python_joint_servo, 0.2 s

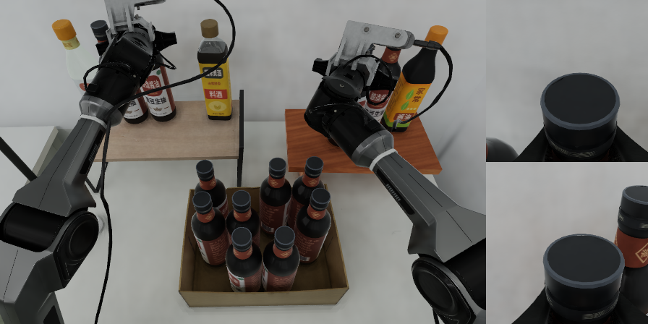R joints 26 109 -107 -69 57 75, 524 -206 339, 86 -43 -28, -44 -90 2, 28. L joints -18 116 -125 43 43 -44, 591 235 364, 91 23 -35, 25 -97 -1, 28. Camera -1 -3 708, 61 4 -79, 2 -100 -4
right.servo_j([0.458, 1.907, -1.861, -1.211, 0.992, 1.314])
right.gripper.move(0.028)
left.servo_j([-0.311, 2.021, -2.183, 0.749, 0.743, -0.761])
left.gripper.move(0.028)

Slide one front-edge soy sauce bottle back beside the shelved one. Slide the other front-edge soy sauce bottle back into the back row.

right.servo_j([0.410, 2.005, -2.123, -1.262, 0.968, 1.197])
right.gripper.move(0.013)
left.servo_j([-0.322, 1.976, -2.150, 0.882, 0.720, -0.801])
left.gripper.move(0.017)
